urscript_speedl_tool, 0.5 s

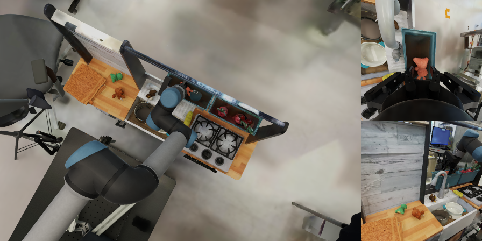R 8 1272 309, 19 92 35, 43 -40 81, 48. Camera 1615, 0 99 12, 100 0 0

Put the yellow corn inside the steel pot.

speedl(in_tool([-0.004, -0.013, -0.052, 0.01, -0.01, -0.07]), a=5)
rq_move(110)
